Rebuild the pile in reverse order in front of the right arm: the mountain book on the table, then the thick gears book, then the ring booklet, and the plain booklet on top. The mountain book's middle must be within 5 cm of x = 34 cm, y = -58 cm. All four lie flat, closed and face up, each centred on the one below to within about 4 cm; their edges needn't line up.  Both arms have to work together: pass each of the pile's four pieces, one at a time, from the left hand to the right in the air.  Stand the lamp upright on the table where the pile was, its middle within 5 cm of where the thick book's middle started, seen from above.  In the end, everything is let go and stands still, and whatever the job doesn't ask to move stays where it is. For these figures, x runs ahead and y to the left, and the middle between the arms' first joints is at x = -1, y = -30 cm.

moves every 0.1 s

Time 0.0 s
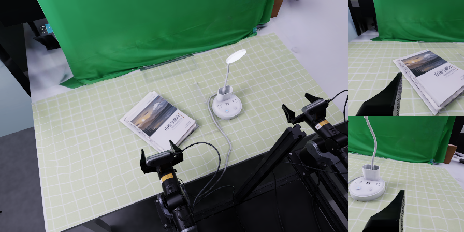C559 R620719398463520591590484540100 L484723348468523592594498533100

L499494508492503502460
L498488517485505504460
L497484525481508506460
L496482530481510509460
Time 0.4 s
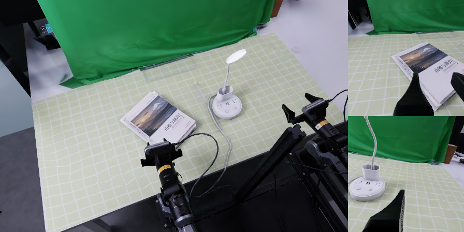C559 R620719398463520591590484540100 L484721352472539588596505528046

L496488531481511509460
L497492532481512509476
L499498531480513508492
L501501530480514507500
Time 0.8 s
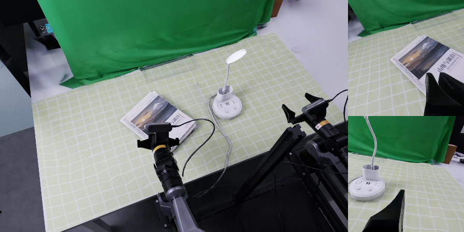C559 R620719398463520591590484540100 L482719362478556580597519513014

L501504529480514506500
L501505528480514506500
L501507527479514506500
L500508527479514506500
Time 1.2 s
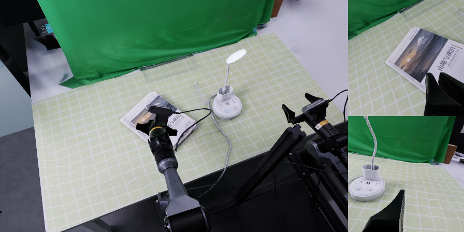C559 R620719398463520591590484540100 L482720371486572568596525493014

L499509527479514507500
L499510527479514507500
L498512528479514508500
L497512528479514508500
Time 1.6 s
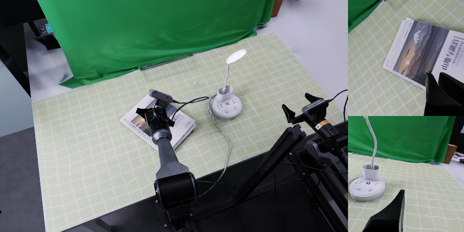C559 R620719398463520591590484540100 L481724381490586550592527472014

L497514529479513508500
L498514528479513507500
L499510519485509505500
L500509516486509505500
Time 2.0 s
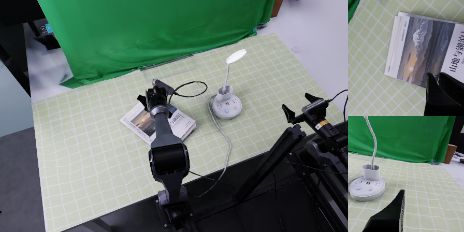C559 R620719398463520591590484540100 L479728389489594533586525456014

L500508515487508505500
L501508516488509505500
L501506511490507503500
L501505509491506503500
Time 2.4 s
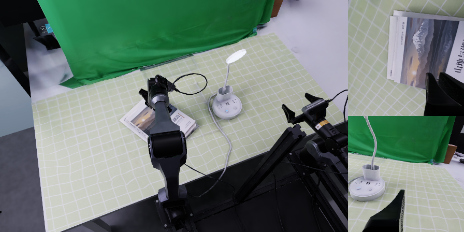C559 R620719398463520591590484540100 L479731394488597523582523447014

L501504509492505503500
L501504509492505503500
L501504508493505503500
L502503507493505503500
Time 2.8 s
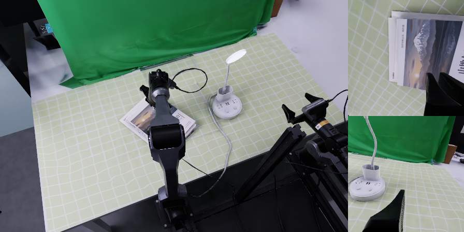C559 R620719398463520591590484540100 L479732397486598517579521443014

L502503507492505503500
L502503505494505502500
L502502503496503501500
L501501501498502501500
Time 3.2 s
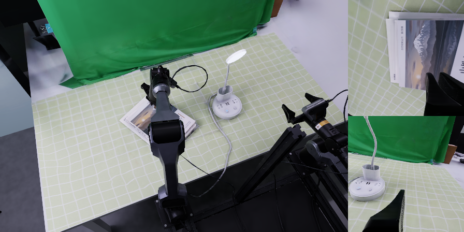C559 R620719398463520591590484540100 L479733398485598512577519439014

hold
hold
hold
hold
hold
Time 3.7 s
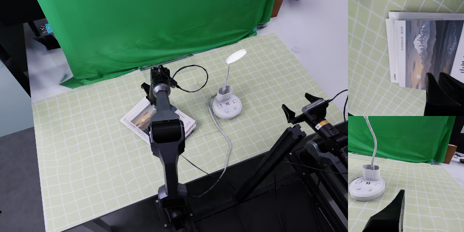C559 R620719398463520591590484540100 L479733399485598512576519438014

hold
hold
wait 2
L487502505
L473504511500500499500
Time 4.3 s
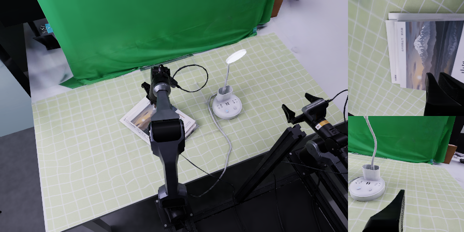C559 R620719398463520591590484540100 L478733400485598511575519436014

L466505512
L462508512500499497500
L462510513500499496500
L467511512500499496500
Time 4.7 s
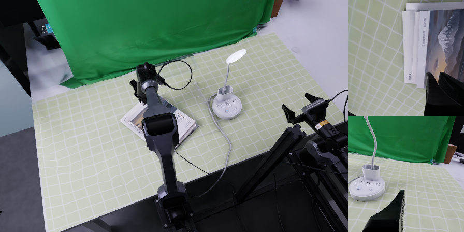C559 R620719398463520591590484540100 L467735404485598511575519436014

L468516511500499496500
L468520511500499496500
L473519510500499496500
L481525508498499495500
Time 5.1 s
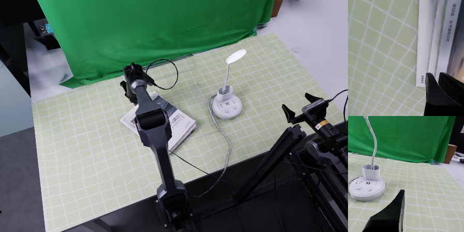C559 R620719398463520591590484540100 L455742408488599509575515436014

L486530505497499494500
L493528502497499495500
L497523500497499496500
L499517500498498497500
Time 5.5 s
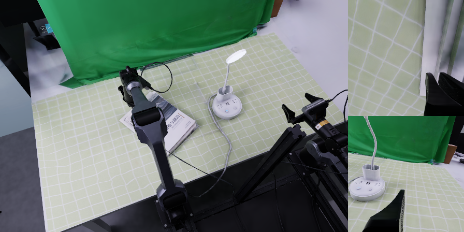C559 R620719398463520591590484540100 L453752408492600504576509435014

L499514501498498497500
R495495508494501505461 L505509498499498497500
R489490516488501511461 L512504494499498497500
R483485522486501516477 L522502489498498495500
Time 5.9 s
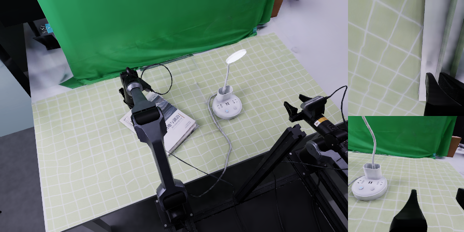C559 R619720400462528588591493541064 L454755407494600501576506435014

R479483524487501519500 L530502486498499494500
R475489522487501520500 L538502483499499495500
R473494520487501520500 L546502480499499496500
R481494514492501514500 L539502484498499496500
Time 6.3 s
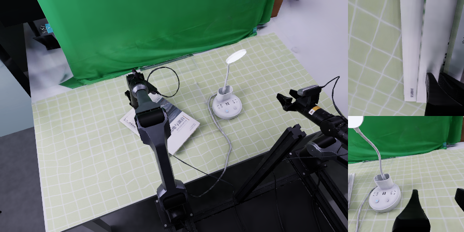C559 R611718406456535583590519540062 L462754403495600502575505435013

R479495511492501514500 L540504483498498496500
R474498509490501515500 L542503480498498496500
R467499506488500518500 L543504479498498496500
R465499505487501519500 L541504480498499496500
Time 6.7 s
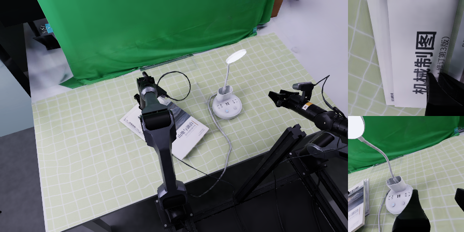C559 R602720407449538577584540537062 L472754399495600501575505435012

R465498501487502518500 L526488488499499497500
R466498499488502517500 L513474495499498497500
R476497500492502512500 L507474497498498497500
R478497498492502511500 L515475488503501500540
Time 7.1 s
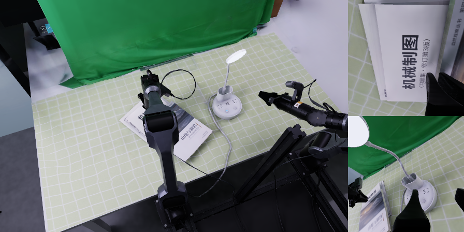C559 R591720405442540572576559529062 L476749397496600499575502434020

R475496496492501512500 L523479479508504504540
R475496495492501511500 L526483476510505506540
R474495493491502512500 L525487477511506508540
R472494491490502512500 L525489475512506509527
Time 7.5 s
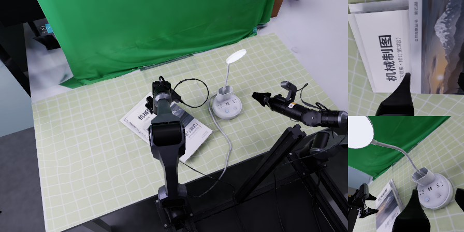C559 R583720402438540567568571521062 L485744388490599507569512429081

R474495492490502512500 L523490477512505508510
R474494490490502512500 L524490477513506508500
R472494488490502513500 L525491475513506507500
R474493488491503512500 L524492476512506506500
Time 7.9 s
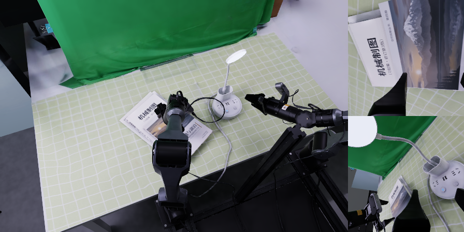C559 R574719397433540563557581510062 L493741378481596519560526425086

R474492488490504512500 L523492475513507506500
R473491486489504512500 L524492473513507506500
R475492487490503511500 L522493475512507505500
R475491485490503511500 L522494473512507504500
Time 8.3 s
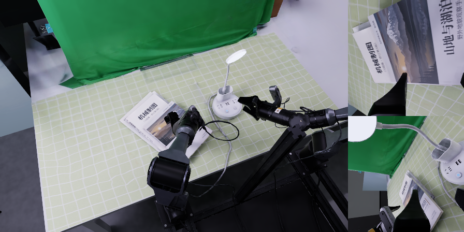C559 R566718392430540559547588497062 L501739369476592531549540423086

R473491483489504512500 L522495470513508504500
R475491484490504511500 L519496473512507503500
R475490483489504511500 L517498470512507504500
R474490481489504512500 L517500467512508504500
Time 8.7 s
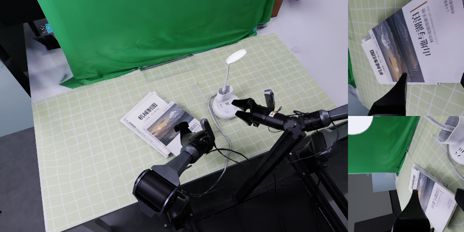C559 R558716385427538557536592484062 L509738359476585546537552423086

R477491483490504510500 L513501470510506503500
R477490482490504511500 L511503470511507503500
R475489479489504512500 L511505467512508504500
R478490482490504510500 L508505472510506503500
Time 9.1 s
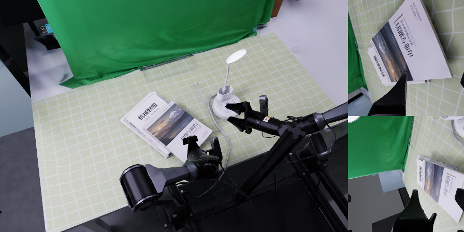C559 R551713379425537555525593472062 L514739350478579557524561425086

R479490483490503510500 L501510485511501502500
R481490484491503509500 L498514495511499501500
R482491485492503509500 L496516500510498501500
R485492487493503508500 L496514501509498502500
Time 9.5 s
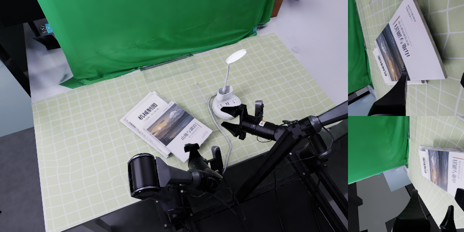C559 R545710373423535553514591461062 L515742346477571567521571432086

R490495493496502505500 L497514501508498501500
R495497497 L498513501507499501500
R497498500 L498512501506499500500
R498498501 L498512500505499500500
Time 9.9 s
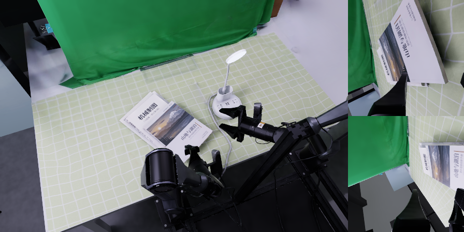C559 R543709371422534552510590457062 L515746347474563573519577439086

R498498501 L498512500504499500500
R498499500 L497511500504499501500
R498498500 L497511500504499501500
R498498501 L496508499
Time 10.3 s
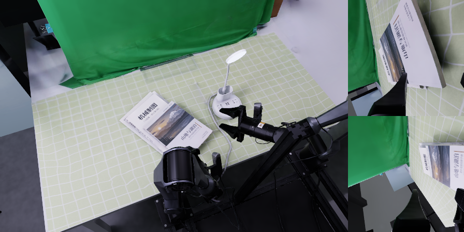C559 R543709371422534552510590457062 L515749347473560576517580443086

R498499501 L496505499
R497498501 L496503499
R497498501 L495502500
R498498501 L495502500
R498499500 L495502499
R498499500 L495502499
R498499501 L495502499
R498499501 L495502499
R498499501 L495502499
R498499500 L495502499
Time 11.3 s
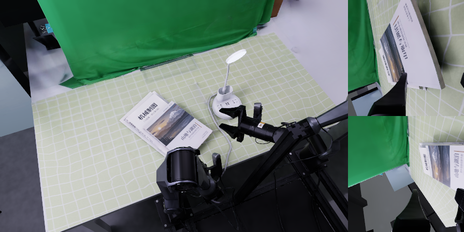C559 R543709371422534552509589456062 L515749347473559576518581444086

R498499500 L495502499
R498499500 L497502500
R498499501
R498499501
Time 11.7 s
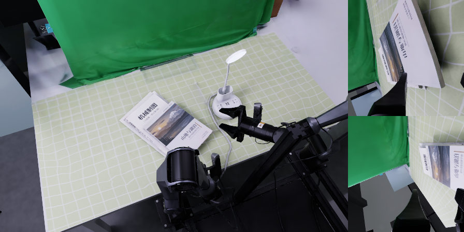C559 R543710371422534553509590457062 L514750347473559576518581444086

R498498501
R498498501
R498498500
R498498500
R498499500
R498499501 L494502512505501502500
R498499501 L489504525511501503500
R498498500 L488505532514502503500
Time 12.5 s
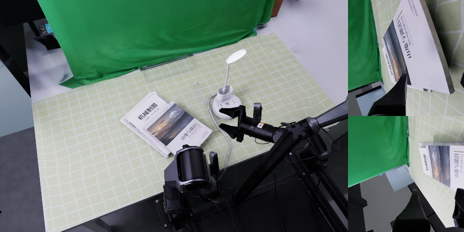C559 R543710371422534553509590457062 L512751352471553580515585449086

R498498500 L489505532514503502500
R498498500 L496501520510502501465
R499499501 L501499507505502500465
R499498500 L502495498502500500460
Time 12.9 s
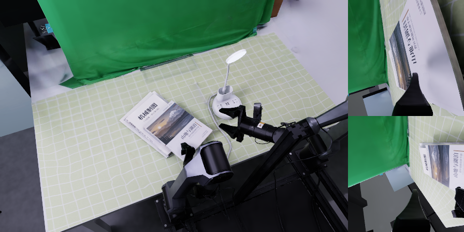C559 R542709371422534553509590457062 L510753358472546585512589456055

R498498500 L501490496503500500474
R498499501 L500488498503499500484
R499499501 L500487501503499500495
R499499500 L499480506502500500493
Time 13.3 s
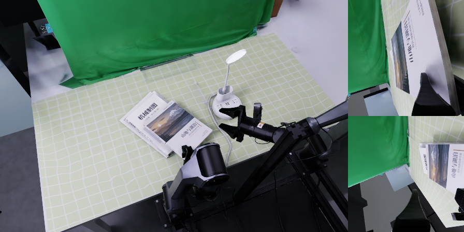C559 R542709371422534553509590457062 L511751357473545585512589456030

R498498500 L499473509502500500494
R499499501 L498465513501500501491
R499499501 L497462515501500502493
R499499500 L496459517502500501477
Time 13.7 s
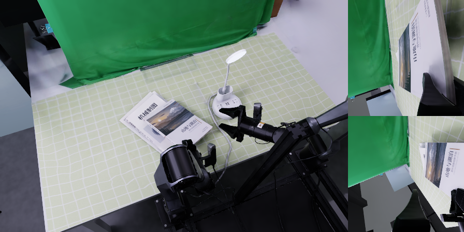C559 R542709371422534553509590457062 L511743360475546585511589455023

R498499500 L496457517503500501478
R499499500 L497459516503501500482
R499498501 L498462515501502500485
R499499501 L500466513501502500487
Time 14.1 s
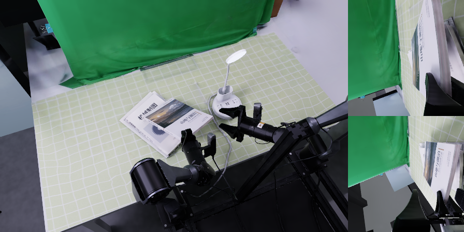C559 R542709371422534553509590457062 L509730366476544587509590457014

R499499500 L500467513501503500487
R499499500 L501456509503502499488
R499499500 L502442506506501499490
R499499501 L501449505508500500490
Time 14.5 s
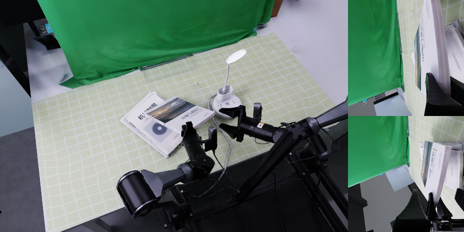C559 R542709371422534553509590457062 L510721367479546586508589454013

R499499501 L498462505508499501490
R499499501 L496474504507498501490
R499499500 L497478503506498499490
R498499500 L498478504507498499490
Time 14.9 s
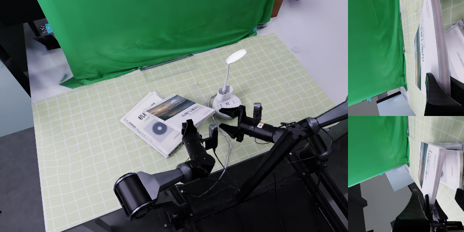C559 R542709371422534553509590457062 L510719367478546586507589455013

L498477504507498499490
L498477504507499499490
R499498500 L498477504507499499490
R499498500 L499477504507499499490
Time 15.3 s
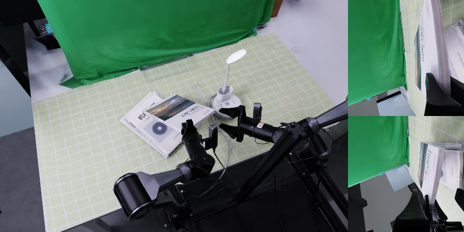C559 R542710371422534553509590457062 L510719367478545586507589455013

L499478504507499499490
L499478504507499499490
L499478505507499499490
L499478505507499499490
L500500500500500500490
hold
L500497501
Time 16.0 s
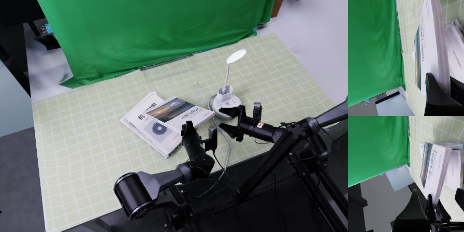C559 R542709371422533553509590457062 L510721366478547585506588453013

L500490503503499499490
L500486505505499499490
L500485505505499499490
L501485505505499499490
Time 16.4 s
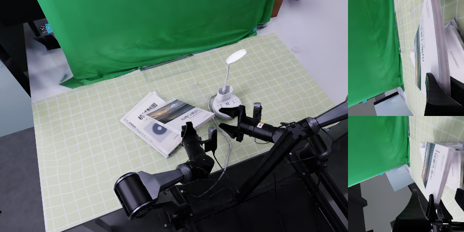C559 R542709371422533553509590457062 L510723366478549584507587451013

L501477507507499499490
L500470508510499499490
L500464510511498499490
L499458511513497499490
L498461510512498499490
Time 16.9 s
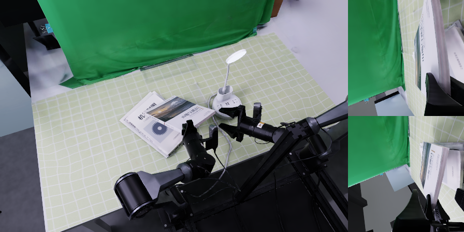C559 R542709371422533553509590457062 L510719367478547586508588454013

L498467508511499500490
L498473506509499500490
L498475505508499500490
L498475505508499500490
L498475505508499500490
L498475505508499499490
L499475505508499499490
L499475505508499500490
L499476505508499500490
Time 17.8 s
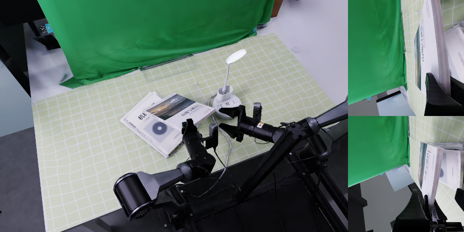C559 R542709371422533553509590457062 L510718367478545586508589456013

L499476505508499499490
L499476505508499499490
L499476505508499499490
L500500500500500500490
hold
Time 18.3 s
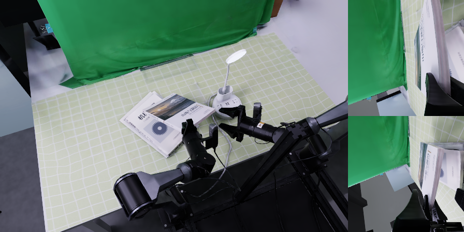C559 R542709371422533553509590457062 L510719367478546586508589454013

L500496501
L500490503503500499490
L500486505505499499490
L501485505505499500490
